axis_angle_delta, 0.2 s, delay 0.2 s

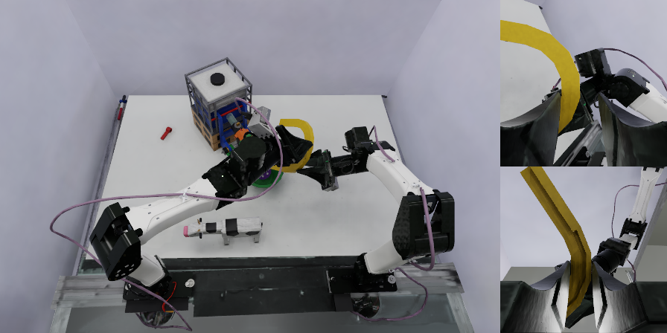R 266 -109 253, -3 96 -26, -100 -5 -6, 23. L 288 -101 337, 70 -71 -6, -42 -48 77, 42. Camera -169 60 981, 52 -3 -86, -3 -100 2

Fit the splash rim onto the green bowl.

right position: 0.0 0.0 0.0; rotation: 0.09 -1.00 0.01 0.1; gripper: 0.0
left position: 1.7 -1.6 -1.7; rotation: 0.52 0.82 -0.23 1.7; gripper: 4.3
